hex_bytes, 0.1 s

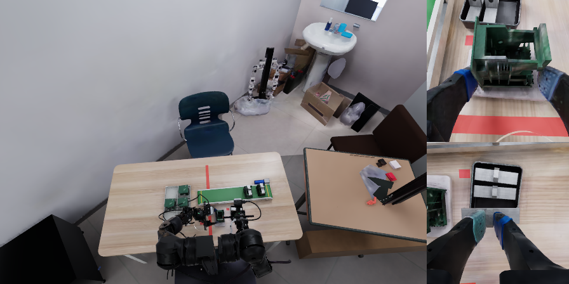R 100 1304 394, -2 89 46, 100 0 5, 7. L -15 1354 391, 86 50 5, 6 0 -100, 57. Camera 1396, -2 82 57, 100 3 0

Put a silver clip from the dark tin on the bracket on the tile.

84F7B57B38BD81C675FFF800800800800800800D42
